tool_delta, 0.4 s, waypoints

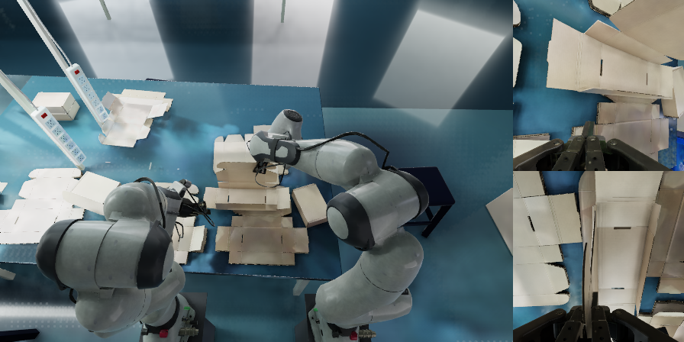R 9 971 669, -34 94 1, -2 1 -100, 3. L -193 1053 510, 60 77 24, 78 -62 6, 0. Camera 1170, 1 83 56, 100 -1 0

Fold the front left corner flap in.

R498496507500499500497 L501488526483509517500
